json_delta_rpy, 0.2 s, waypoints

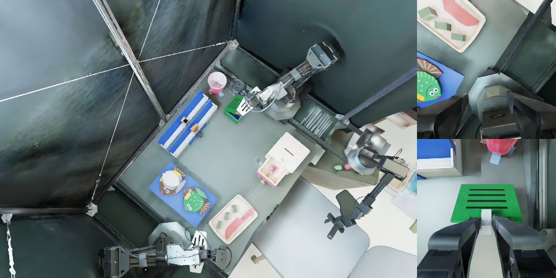R 141 -287 147, 38 0 -92, -4 -100 -1, 14. L -103 365 234, -1 0 -100, -50 86 1, 52. Camera -40 195 1511, 14 -17 -97, -78 -62 -1

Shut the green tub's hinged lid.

{"right": {"position": {"x": -16.3, "y": -1.0, "z": -16.8}, "rotation": {"roll": -1.7, "pitch": -10.0, "yaw": 1.7}, "grip": 0.00}, "left": {"position": {"x": -0.1, "y": -0.1, "z": 0.1}, "rotation": {"roll": 0.0, "pitch": 0.1, "yaw": -0.1}}}
